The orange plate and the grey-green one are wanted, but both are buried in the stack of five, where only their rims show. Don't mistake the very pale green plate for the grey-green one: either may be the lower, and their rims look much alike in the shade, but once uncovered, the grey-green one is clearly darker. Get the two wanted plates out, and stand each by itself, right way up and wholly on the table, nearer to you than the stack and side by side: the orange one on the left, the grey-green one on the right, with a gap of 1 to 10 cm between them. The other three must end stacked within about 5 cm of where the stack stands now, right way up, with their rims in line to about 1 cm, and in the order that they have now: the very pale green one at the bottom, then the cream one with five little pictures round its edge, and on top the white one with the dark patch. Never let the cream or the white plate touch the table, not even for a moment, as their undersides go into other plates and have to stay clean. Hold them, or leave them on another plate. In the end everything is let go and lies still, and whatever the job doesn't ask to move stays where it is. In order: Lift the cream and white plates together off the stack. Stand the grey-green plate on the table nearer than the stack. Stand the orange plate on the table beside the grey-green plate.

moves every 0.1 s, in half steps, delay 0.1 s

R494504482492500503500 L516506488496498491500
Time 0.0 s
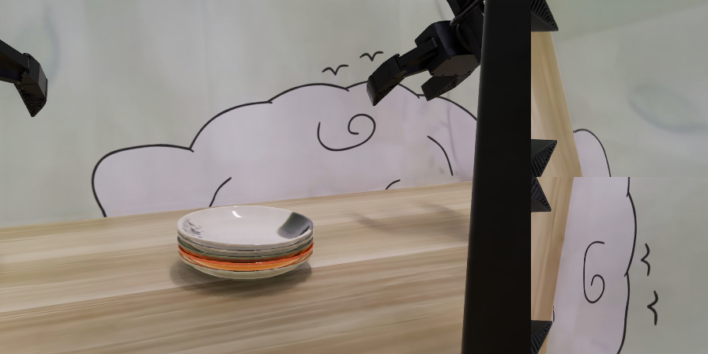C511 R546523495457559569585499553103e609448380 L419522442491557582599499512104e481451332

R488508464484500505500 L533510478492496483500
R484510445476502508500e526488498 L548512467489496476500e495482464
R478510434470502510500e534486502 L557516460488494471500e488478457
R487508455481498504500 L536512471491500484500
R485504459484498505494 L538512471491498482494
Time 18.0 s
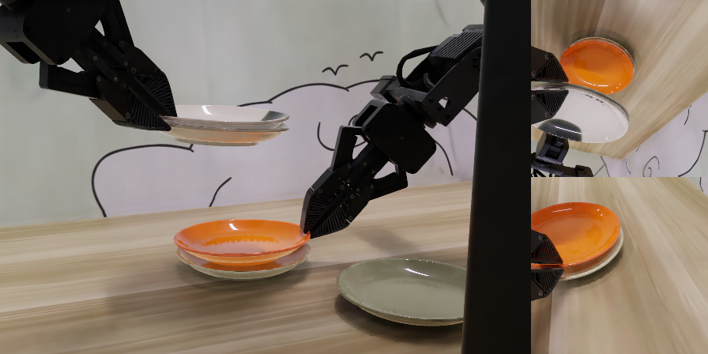C511 R512551428434574491574567509005e611452399 L477518404551567555545426549008e469433309

R500454503
R501484502
hold
hold
hold
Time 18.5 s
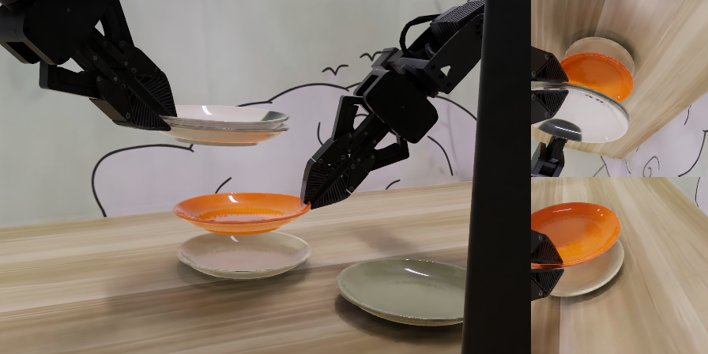C511 R512544428434574492574567509005e614450396 L477518404551567555545425549008e469433309

R498500474 L505504506
R497502445 L511510512
R493504420 L512512513502500499493
R488500417 L510510513
R487498420 L508508511
R487500420 L508510511502500499493
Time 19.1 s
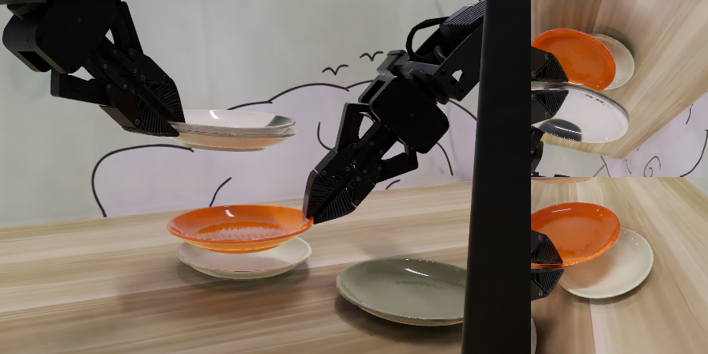C511 R512545415434575493574566510005e616448389 L479520406551566555545425548008e470435310

R487500420 L508510511
R487498420e505488474 L508510511503498498493
R487498420e505488476 L508526514
R493504418 L511544512
R495506419 L512548513
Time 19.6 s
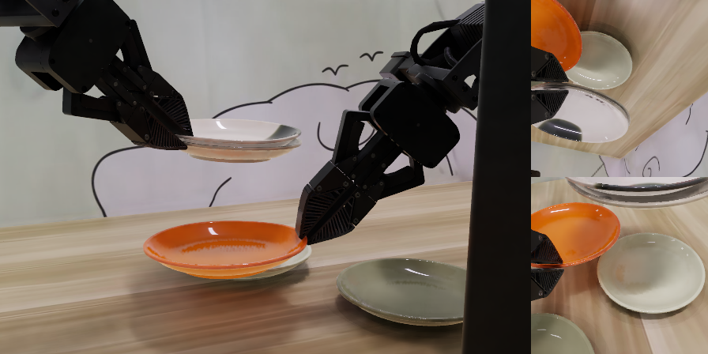C511 R510545397434574493574567510005e616445381 L480525409551565556545424547008e470437313

R491512432497500502496 L513556518
R491522442 L514566519
R495526454 L514564519
R494532472e483512510 L511562514
R494542489e480520523 L508564511
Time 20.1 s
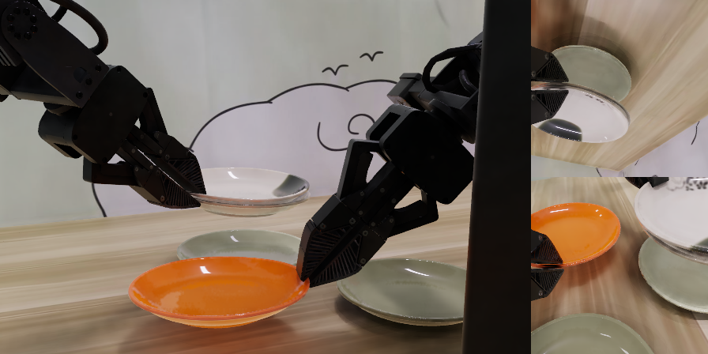C511 R509550383433574492573567509005e614444376 L483540412551565556544424547008e469442320

R496536501 L506560508
R496522501 L505552506
R492506499500498503514 L502536506
R494502499500498500505 L504524505e488508517
R508486501500500500519 L504510505500500500514e489502508
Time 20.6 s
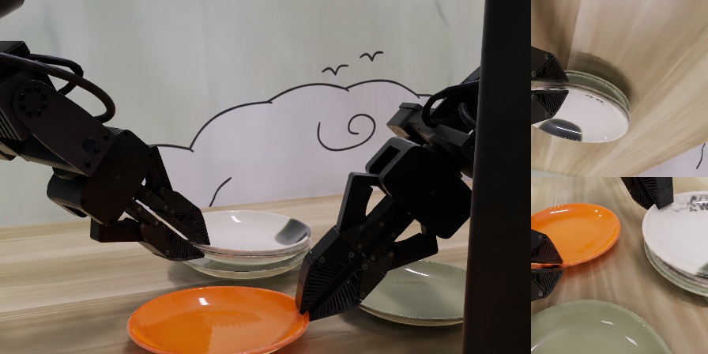C511 R509556383433574491573567509008e612446379 L483552413551565557544424548008e468447326

R520470500500500500515e540486510 L502504499498502501505
R533454501500500500527e557476510 L489490488498502501519
R536440501500498500520 L482476479500500500515
R522458496500500500513 L483484480498500501512
R527452500500500500523 L480474470497500502519
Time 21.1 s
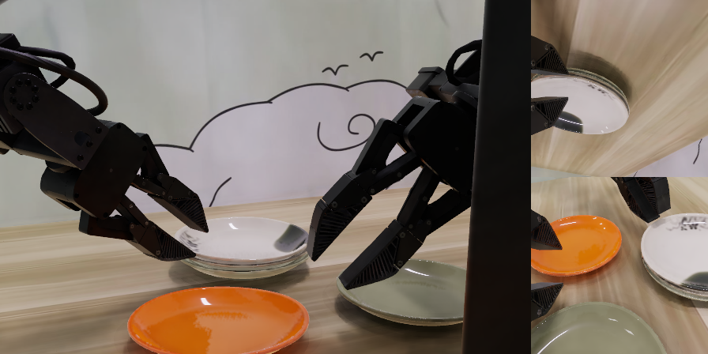C511 R514547384433574491573568509037e622441380 L482550411552564557544423547025e465445324

R537434503500500500520 L471454464497500502516
R539434506502500499526 L459442451497500502529
R530446500500500497517 L458436447497502502521
R514470499500500500510 L468456457495502504525
R506490501 L481480472495500504516
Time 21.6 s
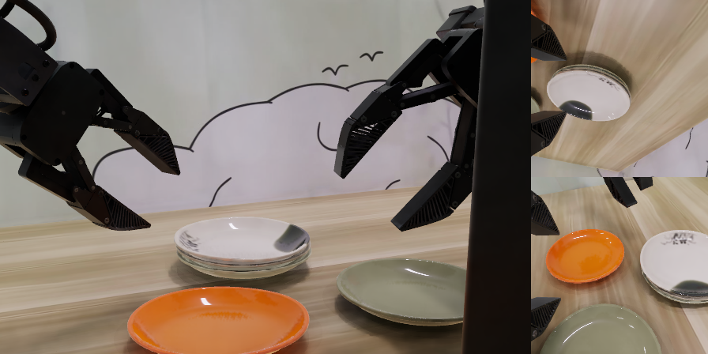C511 R521533384434574492574567509067e632433380 L474536404551565556544424548057e463437315

L492490483498500501510
L493492488
L492492489
L492492489
L493492488
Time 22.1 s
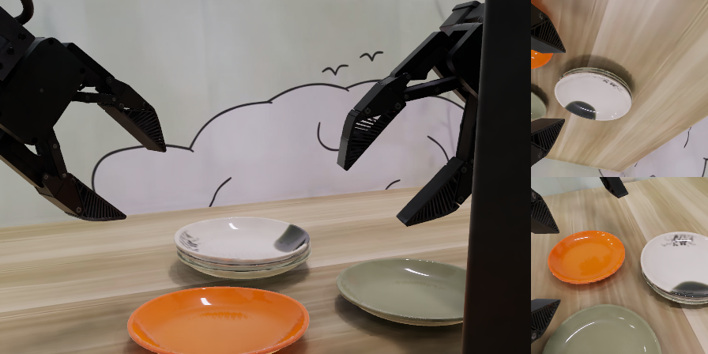C511 R522533384433574492574567509069e633433380 L472533400551566555545425548069e462434312

L497496492
L498500494
hold
hold
hold
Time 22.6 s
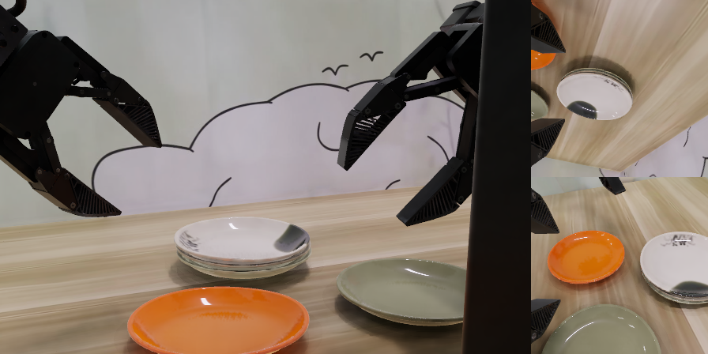C511 R522533384433574492574567509069e633433380 L471532399551566555545425549069e461433311

hold
hold
hold
hold
hold
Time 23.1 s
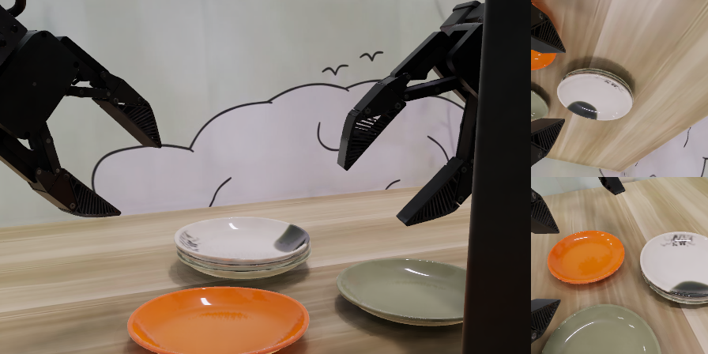C511 R522533384433574492574567509069e633433380 L471532399551566555545425549069e461433311

hold
hold
hold
hold
hold
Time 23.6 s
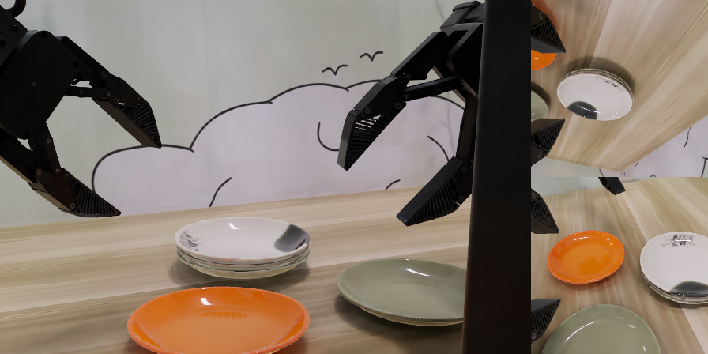C511 R522533384433574492574567509069e633433380 L471532399551566555545425549069e461433311

done
